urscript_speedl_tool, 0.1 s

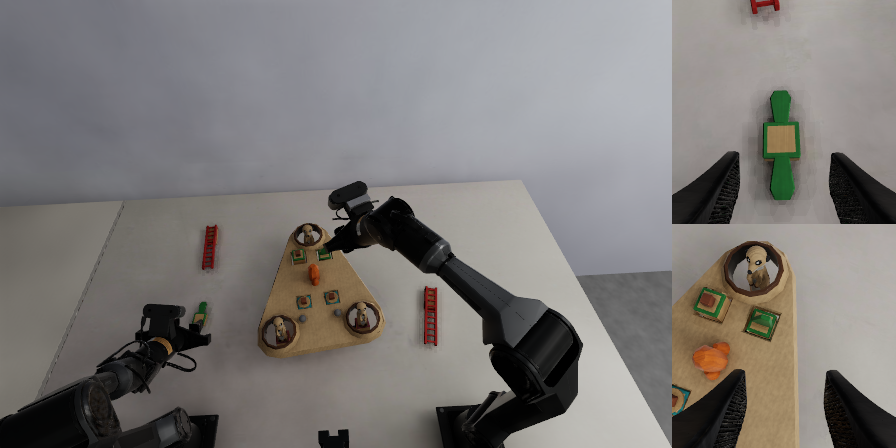R 16 620 453, -28 83 48, 88 2 48, 44. L -385 812 331, 1 71 71, 100 4 -6, 51. Camera 887, -2 79 62, 100 3 0

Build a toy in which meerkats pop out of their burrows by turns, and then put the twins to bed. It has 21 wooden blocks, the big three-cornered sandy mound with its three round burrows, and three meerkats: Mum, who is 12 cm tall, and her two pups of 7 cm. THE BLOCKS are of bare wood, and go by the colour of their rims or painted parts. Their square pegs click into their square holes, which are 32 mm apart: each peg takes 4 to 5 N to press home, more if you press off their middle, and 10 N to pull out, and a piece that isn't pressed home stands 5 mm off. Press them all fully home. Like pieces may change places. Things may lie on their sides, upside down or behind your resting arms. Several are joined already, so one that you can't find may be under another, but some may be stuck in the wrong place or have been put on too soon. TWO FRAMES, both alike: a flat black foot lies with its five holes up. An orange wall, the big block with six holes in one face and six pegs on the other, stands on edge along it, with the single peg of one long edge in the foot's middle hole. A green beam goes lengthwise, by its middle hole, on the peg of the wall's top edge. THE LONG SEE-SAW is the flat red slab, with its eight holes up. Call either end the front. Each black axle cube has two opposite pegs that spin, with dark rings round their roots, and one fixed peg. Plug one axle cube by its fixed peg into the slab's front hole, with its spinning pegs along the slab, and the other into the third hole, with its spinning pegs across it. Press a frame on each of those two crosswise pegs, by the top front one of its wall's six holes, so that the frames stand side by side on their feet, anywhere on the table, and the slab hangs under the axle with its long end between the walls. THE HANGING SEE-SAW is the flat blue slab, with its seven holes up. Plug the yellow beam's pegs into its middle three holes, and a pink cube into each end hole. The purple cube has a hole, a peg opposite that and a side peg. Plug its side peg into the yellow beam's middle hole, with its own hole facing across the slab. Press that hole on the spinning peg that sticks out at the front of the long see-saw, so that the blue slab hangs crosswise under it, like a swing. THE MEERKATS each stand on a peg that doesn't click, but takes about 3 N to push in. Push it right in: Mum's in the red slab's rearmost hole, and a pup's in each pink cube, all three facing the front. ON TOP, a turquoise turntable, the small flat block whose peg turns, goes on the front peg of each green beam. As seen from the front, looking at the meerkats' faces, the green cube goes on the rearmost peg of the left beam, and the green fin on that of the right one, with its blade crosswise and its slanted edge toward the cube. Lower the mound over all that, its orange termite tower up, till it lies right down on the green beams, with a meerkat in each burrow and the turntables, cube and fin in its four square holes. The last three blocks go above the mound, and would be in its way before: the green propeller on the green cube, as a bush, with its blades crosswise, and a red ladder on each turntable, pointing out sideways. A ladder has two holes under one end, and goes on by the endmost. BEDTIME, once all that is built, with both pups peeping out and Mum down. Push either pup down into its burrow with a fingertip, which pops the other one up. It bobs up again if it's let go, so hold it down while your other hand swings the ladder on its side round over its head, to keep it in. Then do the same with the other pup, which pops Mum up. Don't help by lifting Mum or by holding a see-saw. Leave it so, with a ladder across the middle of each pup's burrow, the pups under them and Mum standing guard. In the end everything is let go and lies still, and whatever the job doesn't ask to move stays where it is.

speedl(in_tool([0.000, 0.000, 0.000, 0.00, 0.00, 0.00]), a=5) # right
rq_move(142) # right
speedl(in_tool([-0.006, 0.005, 0.003, 0.01, 0.02, -0.09]), a=5) # left
rq_move(127) # left
